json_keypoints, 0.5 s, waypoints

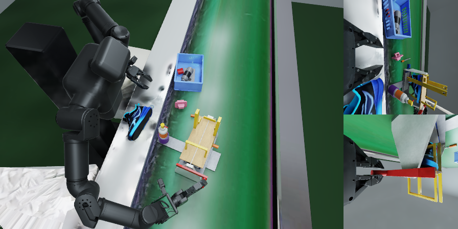R 530 -250 174, 72 70 1, -1 0 100, 20. L 85 301 135, 82 -7 -57, -8 -100 2, 60. Camera 441 -513 1197, -13 50 -86, 97 24 -1
{"right": {"points": [443.5, -333.4, 173.2, 529.9, -250.1, 153.8, 529.6, -250.0, 193.8]}, "left": {"points": [-12.9, 309.3, 203.6, 82.2, 260.6, 136.0, 88.3, 340.4, 134.5]}}

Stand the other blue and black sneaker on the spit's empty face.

{"right": {"points": [443.5, -333.4, 173.2, 529.8, -250.0, 163.9, 529.6, -250.0, 183.9]}, "left": {"points": [-82.9, 299.3, 169.3, 18.5, 247.5, 114.1, 26.9, 327.4, 113.0]}}
